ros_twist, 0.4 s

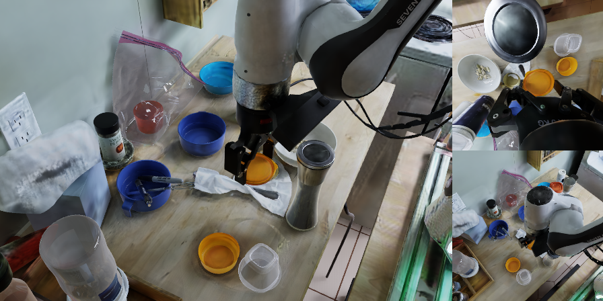R 374 154 121, -1 2 -100, 18 98 2, 80. Camera 163 650 713, 34 -62 -71, -87 -49 1

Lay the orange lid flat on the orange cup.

twist: {linear: {x: 0.015, y: 0.117, z: -0.022}, angular: {x: 0.02, y: 0.00, z: 0.07}}
gripper: {position: 0.040}
